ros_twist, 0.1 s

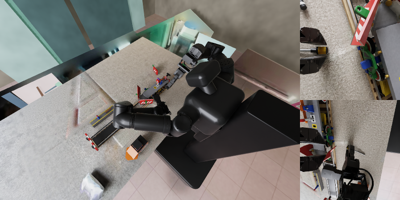R 267 -28 264, 20 45 -87, -16 89 43, 27. L 262 82 22, 33 -12 -94, -34 -94 0, 29. Camera -38 468 996, 38 -36 -85, -70 -71 -1

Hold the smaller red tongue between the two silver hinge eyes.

right_twist: {linear: {x: 0.000, y: 0.000, z: 0.000}, angular: {x: 0.00, y: 0.00, z: 0.00}}
right_gripper: {position: 0.028}
left_twist: {linear: {x: -0.016, y: 0.007, z: 0.062}, angular: {x: -0.02, y: 0.01, z: -0.01}}
left_gripper: {position: 0.034}
